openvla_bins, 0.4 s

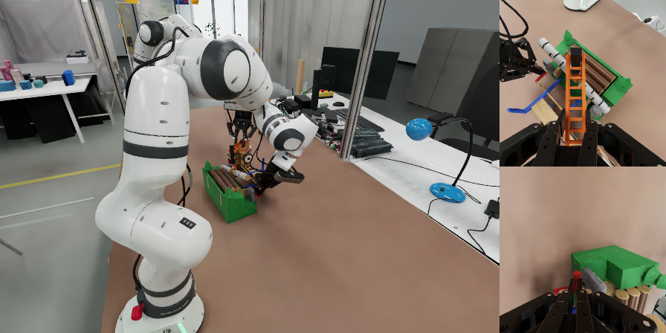R 41 99 1006, -47 73 49, -80 -12 -59, 7. L -46 -100 1093, -15 99 5, -96 -15 24, 31. Camera 716, 0 -85 -53

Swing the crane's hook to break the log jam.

128 128 128 128 128 128 19 128 126 128 124 129 129 0
